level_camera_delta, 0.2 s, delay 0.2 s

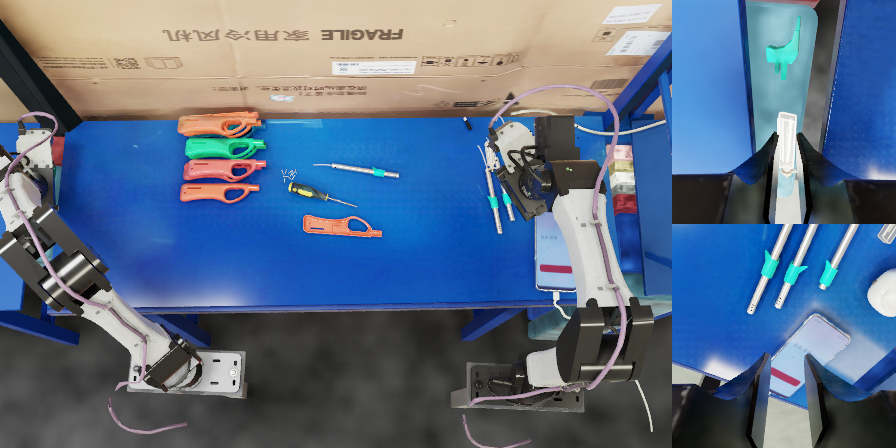R 340 1206 380, -9 95 30, 82 -9 56, 27. L -570 1331 416, -13 93 35, 99 13 3, 14. Camera 1326, 0 96 27, 100 0 0

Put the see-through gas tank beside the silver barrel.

R537489486505529512501 L545426492501508503486
